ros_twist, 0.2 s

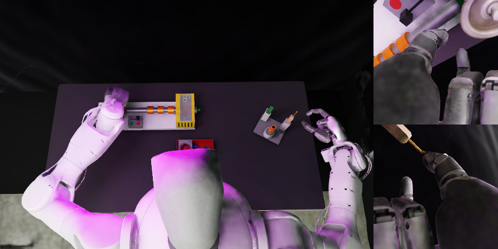R 433 -470 178, 52 72 -45, -82 58 -2, 29, tips -50 -74 200, -47 -112 199, -28 -77 98, -6 -78 91, 12 -85 82. L 534 265 136, 15 15 -98, 98 11 16, 23, tips -46 81 195, -45 111 194, -26 79 99, -6 81 93, 13 86 83. Camera 22 17 1262, 35 -1 -94, -3 -100 0

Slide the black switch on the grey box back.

right_twist: {linear: {x: 0.000, y: 0.000, z: 0.000}, angular: {x: 0.00, y: 0.00, z: 0.00}}
right_gripper: {position: 0.030}
right_thumb: {thumb_x: 0.000, thumb_y: 0.000, thumb_z: 0.000}
right_index: {index_x: 0.000, index_y: 0.000, index_z: 0.000}
right_middle: {middle_x: 0.000, middle_y: 0.000, middle_z: 0.000}
right_ring: {ring_x: 0.000, ring_y: 0.000, ring_z: 0.000}
right_little: {little_x: 0.000, little_y: 0.000, little_z: 0.000}
left_twist: {linear: {x: -0.139, y: -0.209, z: -0.040}, angular: {x: 0.25, y: -0.43, z: -0.67}}
left_gripper: {position: 0.025}
left_thumb: {thumb_x: 0.000, thumb_y: 0.000, thumb_z: 0.000}
left_index: {index_x: 0.000, index_y: 0.000, index_z: 0.000}
left_middle: {middle_x: 0.000, middle_y: 0.000, middle_z: 0.000}
left_ring: {ring_x: 0.000, ring_y: 0.000, ring_z: 0.000}
left_little: {little_x: 0.000, little_y: 0.000, little_z: 0.000}
